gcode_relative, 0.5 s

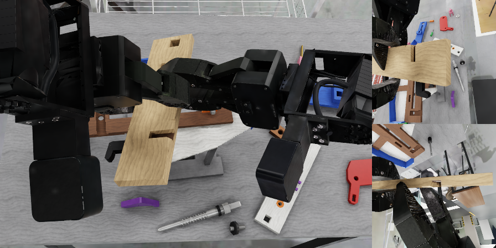R 416 -19 407, 35 82 -45, 29 37 89, 13. L 376 -12 420, 23 -43 -87, 11 90 -41, 59. Camera 153 3 867, 40 -10 -91, -6 -99 8

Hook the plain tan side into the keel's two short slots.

T1 G91 G1 X-0.5 Y-0.8 Z0.0 A0.0 B0.0 C0.0 S0.0
T2 G91 G1 X0.0 Y0.0 Z0.0 A0.0 B0.0 C0.0 S71.7
